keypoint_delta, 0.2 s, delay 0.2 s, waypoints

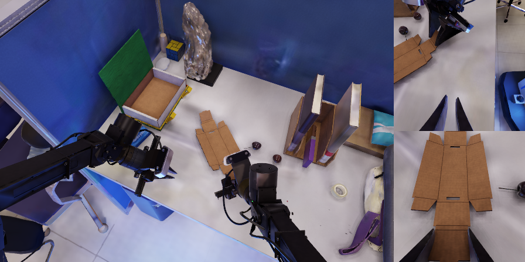R 110 725 281, -26 69 68, 93 0 36, 41. L -72 669 260, 79 60 -13, -25 11 -96, 13. Camera 747, 0 86 51, 100 0 0

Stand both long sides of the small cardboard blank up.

R531499489477500471439499484 L500500499499501497501500506
